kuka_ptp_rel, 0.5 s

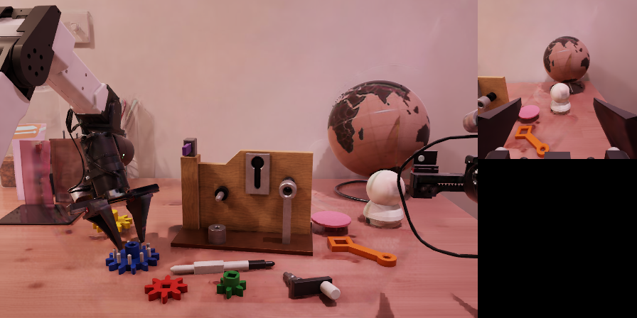R joints 0 1 1 0 0 1, 244 -302 201, 100 0 -3, 0 -100 -2, 88. L joints -9 130 98 -75 24 -50, 346 179 42, -35 -36 -87, -71 70 -1, 40. Camera -338 -16 350, 97 1 -23, 2 -100 0

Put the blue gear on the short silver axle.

L: PTP_REL {A1 -0.24, A2 0.64, A3 -1.45, A4 2.18, A5 0.06, A6 -0.24}
L: GRIP(39.4)
